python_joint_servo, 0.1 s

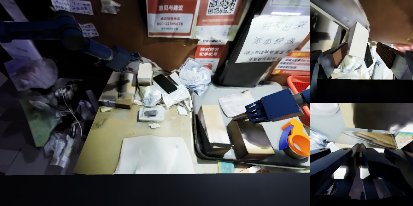R joints -17 -20 -136 -44 -40 -81, 320 -328 153, 14 60 -79, -99 2 -16, 0. L joints 1 48 -84 98 -32 93, 608 82 178, 52 -48 -71, 16 -76 63, 61. Torso joints 37. Base. Head 0 53. Camera 23 1 648, 60 -1 -80, -1 -100 0
right.servo_j([-0.293, -0.350, -2.366, -0.775, -0.705, -1.405])
right.gripper.move(0.000)
left.servo_j([0.012, 0.846, -1.466, 1.705, -0.561, 1.624])
left.gripper.move(0.061)
torso.move(0.037)
base.move(0.000, 0.000, 0.000)
head.move(-0.002, 0.924)

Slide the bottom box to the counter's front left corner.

left.servo_j([0.013, 0.817, -1.471, 1.709, -0.563, 1.694])
left.gripper.move(0.060)
head.move(0.000, 0.923)
